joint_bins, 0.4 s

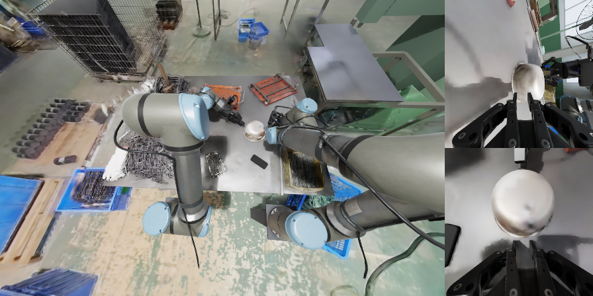R joints -78 -106 -124 -32 104 -57, 504 -245 20, 9 28 -96, 94 -34 -1, 33. L joints -90 -130 -90 -83 39 48, 567 -65 45, -33 -79 -52, -36 -41 84, 27. Camera 66 6 753, 41 6 -91, 6 -100 -4

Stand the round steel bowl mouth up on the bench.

132 132 119 139 125 150 94 125 115 151 99 130 131 77
